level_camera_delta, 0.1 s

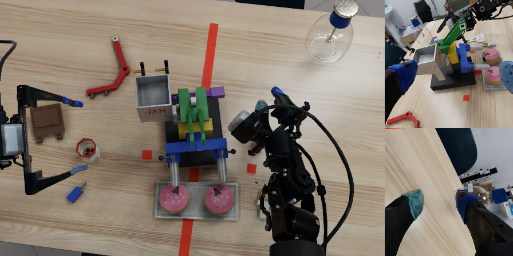R 148 801 338, -8 29 95, 50 -82 29, 34. L -173 661 213, 98 14 13, 9 30 -95, 91. Camera 895, 0 95 32, 100 0 0

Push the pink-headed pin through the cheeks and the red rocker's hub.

R510505508490514509499 L500500500500500500501
